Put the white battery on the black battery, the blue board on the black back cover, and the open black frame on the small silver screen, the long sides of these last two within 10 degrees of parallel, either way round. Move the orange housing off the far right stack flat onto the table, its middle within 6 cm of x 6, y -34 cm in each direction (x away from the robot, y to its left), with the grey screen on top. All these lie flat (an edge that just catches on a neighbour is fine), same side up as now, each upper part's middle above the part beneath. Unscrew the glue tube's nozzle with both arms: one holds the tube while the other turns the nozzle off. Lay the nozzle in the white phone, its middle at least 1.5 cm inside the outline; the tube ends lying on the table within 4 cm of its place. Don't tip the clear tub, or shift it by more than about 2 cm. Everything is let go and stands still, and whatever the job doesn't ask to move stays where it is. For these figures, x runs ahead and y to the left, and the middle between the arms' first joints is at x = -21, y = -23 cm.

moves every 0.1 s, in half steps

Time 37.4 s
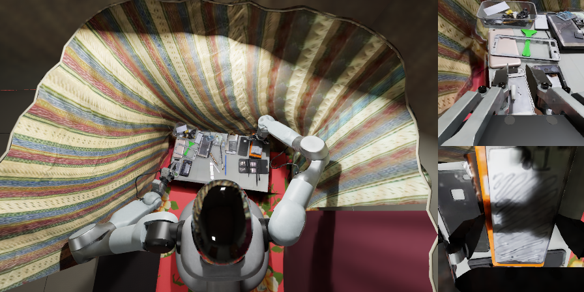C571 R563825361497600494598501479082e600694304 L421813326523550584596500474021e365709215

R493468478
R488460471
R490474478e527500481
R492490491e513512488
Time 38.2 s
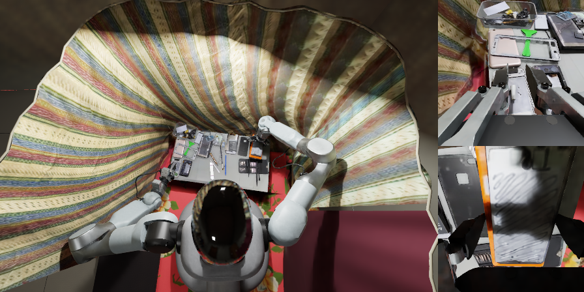C571 R562820357497600494598502479082e605692301 L421813326523550584596500474021e365709215

hold
hold
hold
R477500483498490499490
R455500467500480500490
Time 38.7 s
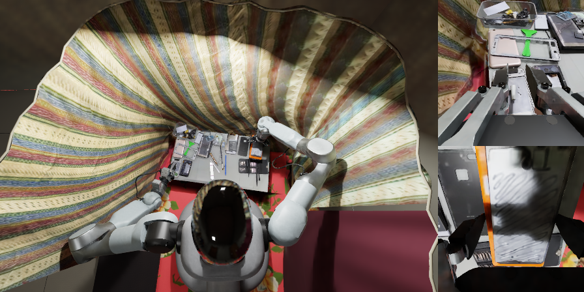C571 R560820355498600494599501483082e605692301 L421813326523550584596500474021e365709215

R434500454500474500490
R432498453500474500490
R432498453500474500490e490508505
R458498472499484502490e496508502
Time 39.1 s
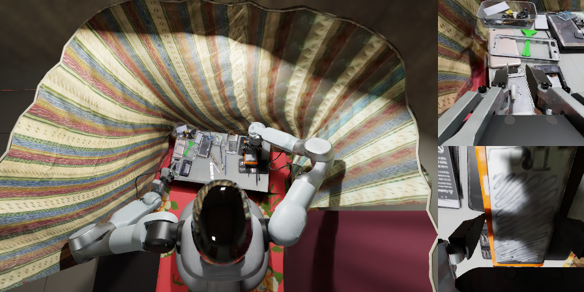C571 R549819346500600493600500500082e603692302 L421813326523550584596500474021e365709215

R455502470499486502490
R449502464502480501490
R432500450499474502490
R451500461499482502490
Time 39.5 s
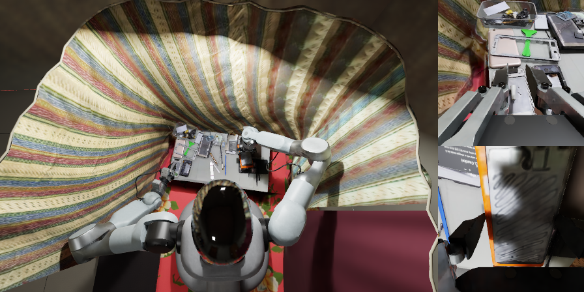C571 R540820341500600493599501511082e601693304 L421813326523550584596500474021e365709215

R457502464500482500490
R453502457500476500490
R440502447499472502490
R452504439499468502490e470486519
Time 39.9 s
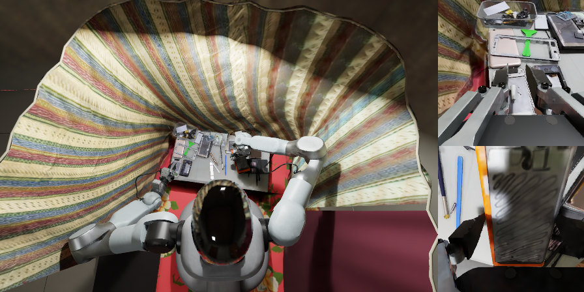C571 R531820333501600494596501526082e598694306 L421813326523550584596500474021e365709215

R466506429500466500490e474480518
R480502446498474499490
R490502444497474500490
R501504440500468500490
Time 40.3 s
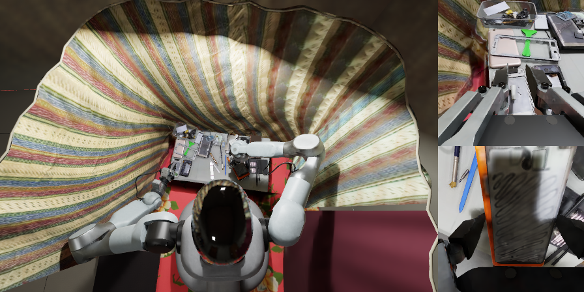C571 R527821321503600494588500548082e594691308 L421813326523550584596500474021e365709215

R501504443499476502490e487470510
R502504442499474502490e480464514
R508502441501466498490
R504504443498476499490
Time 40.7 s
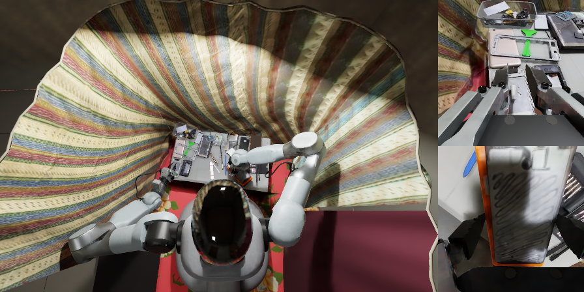C571 R528822311504600495578500563082e593687309 L421813326523550584596500474021e365709215

R501506443497476500490
R503510447500472500490e465474520
R503510444497478500490e454466524
R504514464498484499490
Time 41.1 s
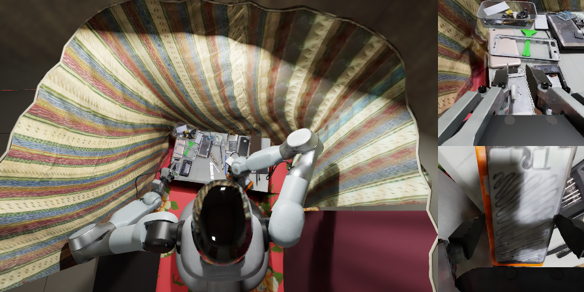C571 R528823301504600495566501575082e588684312 L421813326523550584596500474021e365709215

R504522480500488500490
R501524477500490500490e463496516
R501516483498494499490e457484516
R502512494
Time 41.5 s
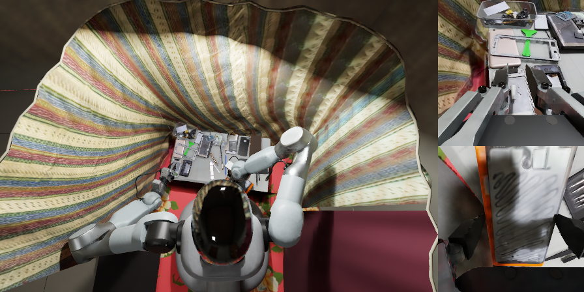C571 R529827297505600495561501579082e581683315 L421813326523550584596500474021e365709215

R502514501
R500518503
R500518500e478500507
R500516500e475498508
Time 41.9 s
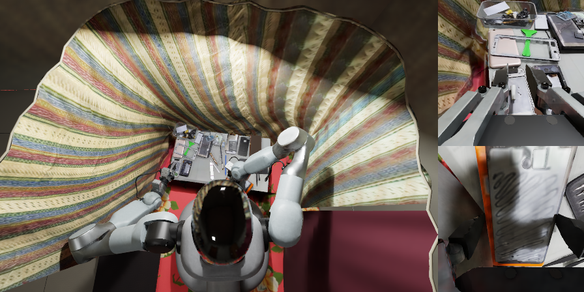C571 R529830297505600495561501579082e579684315 L421813326523550584596500474021e365709215

R502514501
R500508503500500500514
R500504500500500500511
R500502500500500500509
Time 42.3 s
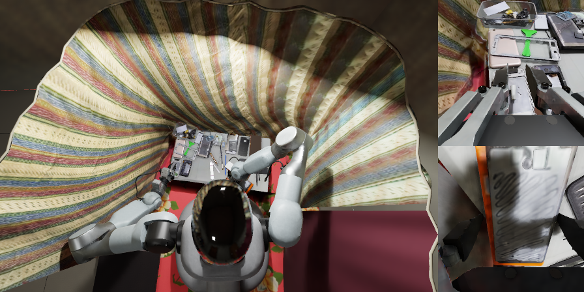C571 R529831297505600495561501579089e577684316 L421813326523550584596500474021e365709215

hold
hold
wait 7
R500488500 L517500514496508505500
R500478500 L532500527494516508500
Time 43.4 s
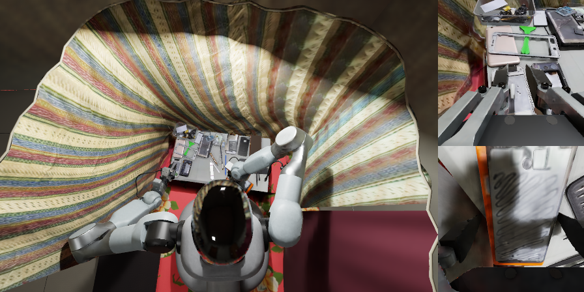C571 R529831297505600495561501579091e577684316 L423814327525553581595501470021e365709216

R500464500 L549490544494522508500
R502458501 L556492548489524509500
R499470502 L543492536495518506500
R500468500 L543490539495518506500
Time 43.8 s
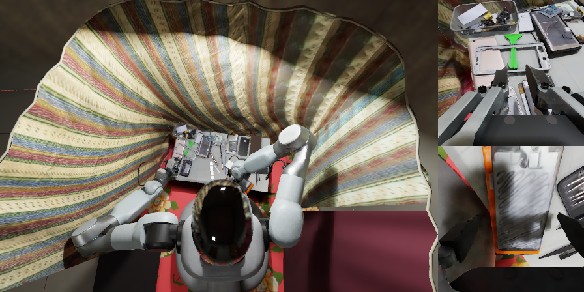C571 R529824297505600495561501579091e579678316 L432813335533559574590504456021e365713220

R501460498e497456497 L551502538489524509500
R500464503e493456499 L542490543495518506500
R500482500 L539494541494518508500
R501494498 L550502540491524511500
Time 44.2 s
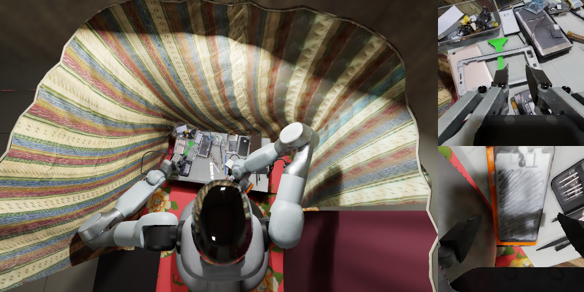C571 R529820297505600495561501579091e578673315 L441813342540566564581506442021e368720226

L542492543494518508500
L540498542494518508539
Re487490502 L549504544491524511539e529546559
Re487488502 L542498541494520508530
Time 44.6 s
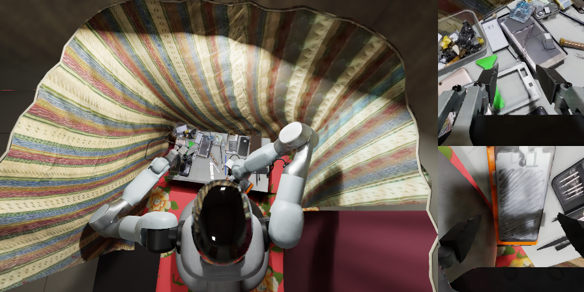C571 R529819297505600495561501579091e577672315 L450814348544572554572507431048e372727235

L539498544494518508512
L545510543488522511500
L543502542492518506500
L537504542492520509500
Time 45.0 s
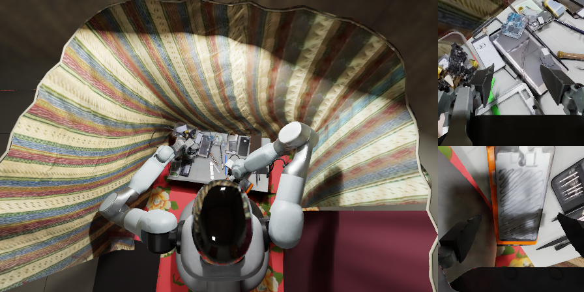C571 R529819297505600495561501580091e577672316 L459814357547578541560506420059e378732250

L543512542490524512500
L542502543494518508500
L534506540492518509500e532490583
L534512537491520511500e537484586
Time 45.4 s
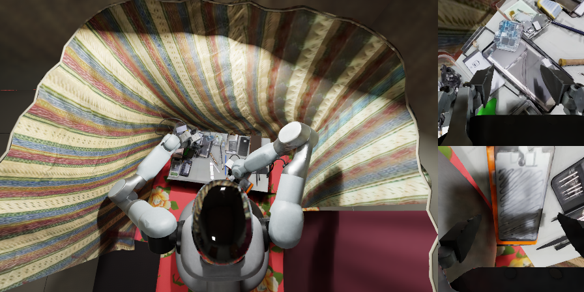C571 R529819297505600495561501579091e577671316 L468816364548583529547504412059e385733265

L537502542492518509500
L516506524495510506500
L513506519496508505500
L514508517496508505500
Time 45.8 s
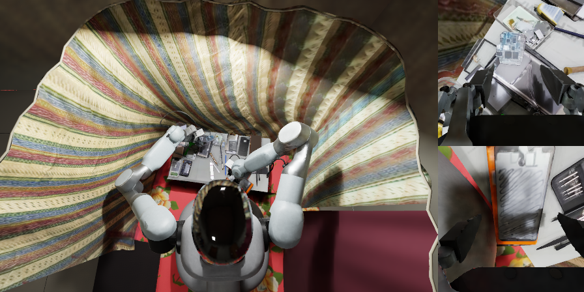C571 R529819297505600495561501579091e577671316 L472817368546586522539502408059e391731277

L523500522497510503500
L516502519497508503500
L511502515499506504500e515482531
L509502511499506504500e512482529
